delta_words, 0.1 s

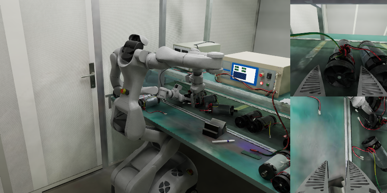R 360 659 1660, 9 97 24, 79 -22 57, 57. L 374 776 2072, 71 37 60, 65 -1 -76, 119. Base. Camera 815, 0 34 94, 100 0 0

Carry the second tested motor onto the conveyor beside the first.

R tipaway 0 open 1 L left 17 up 1 near 15 tipaway 0 open 1 B500500500
